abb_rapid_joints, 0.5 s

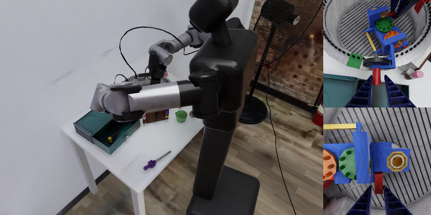R joints -63 -44 63 -104 -58 82 -40, 371 -108 91, 19 6 -98, 37 -93 2, 22. L joints -81 55 -97 -71 -27 -44 4, 427 71 128, -3 -71 -71, -100 4 0, 23. Camera -151 858 1044, 31 -65 -70, -90 -44 1
T_ROB_R: MoveAbsJ [-63.4,-44.2,63.2,-103.8,-58.5,82.2,-40.0], vmax, fine, tool0;
T_ROB_R: g_MoveTo 21.7;
T_ROB_L: MoveAbsJ [-81.0,55.3,-97.0,-71.4,-27.4,-44.0,3.9], vmax, fine, tool0;
T_ROB_L: g_MoveTo 22.8;

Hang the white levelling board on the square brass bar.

T_ROB_R: MoveAbsJ [-64.8,-46.5,61.1,-107.8,-61.0,85.3,-38.5], vmax, fine, tool0;
T_ROB_R: g_MoveTo 20.4;
T_ROB_L: MoveAbsJ [-81.8,57.7,-96.9,-72.6,-27.4,-45.3,3.8], vmax, fine, tool0;
T_ROB_L: g_MoveTo 21.4;
